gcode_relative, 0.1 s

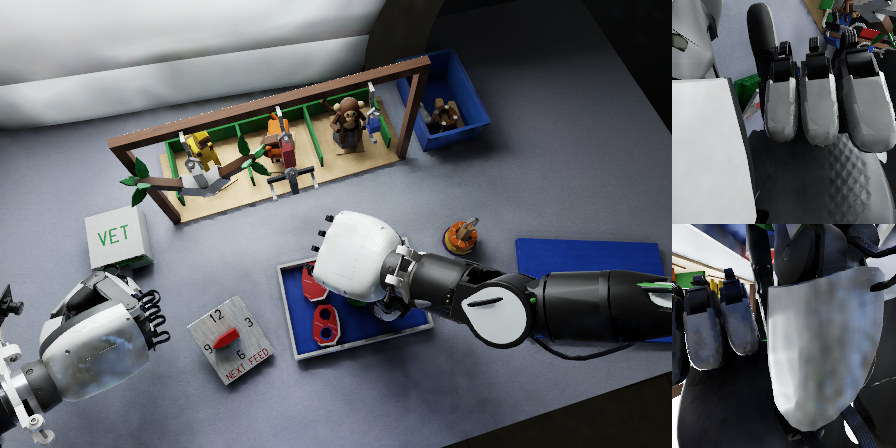R 368 -35 17, -13 14 -98, -74 -67 0, 33, tips 22 103 80, 26 47 88, 23 74 8, 41 72 -2, 58 70 -13. L 415 271 74, 49 7 -87, 12 -99 -2, 29, tips 34 -100 70, 36 -49 77, 15 -76 6, 30 -74 -6, 46 -72 -18. Camera 225 27 636, 36 -7 -93, -20 -98 0

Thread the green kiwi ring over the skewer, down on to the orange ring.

T1 G91 G1 X-0.3 Y0.0 Z5.3 A0.0 B0.0 C0.0 S14.4
T2 G91 G1 X0.0 Y0.0 Z0.0 A0.0 B0.0 C0.0 S33.7
